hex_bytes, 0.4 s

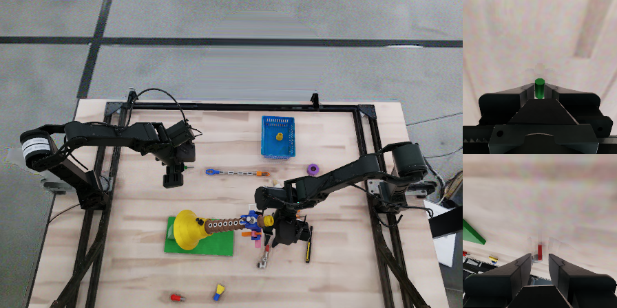R 117 1019 168, -31 75 -58, 95 28 -16, 20. L -165 1006 412, 26 96 3, -8 -1 100, 11. Camera 1045, 0 91 42, 100 0 0

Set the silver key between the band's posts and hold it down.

8057FF85F800800800BEF800800800800800800FFF
